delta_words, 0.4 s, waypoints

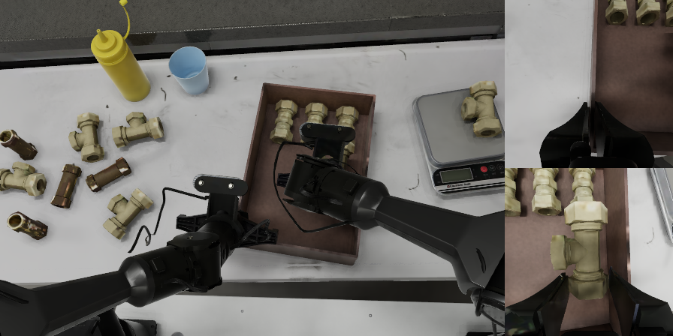R 59 765 254, 20 94 27, 97 -14 -20, 46. L -109 771 207, 9 87 49, 98 0 -19, 4. Camera 845, -10 93 36, 99 11 0

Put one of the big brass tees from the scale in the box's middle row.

R right 1 up 7 away 6 tipaway 2 tipright 1 close 46 L tipaway 0 close 4
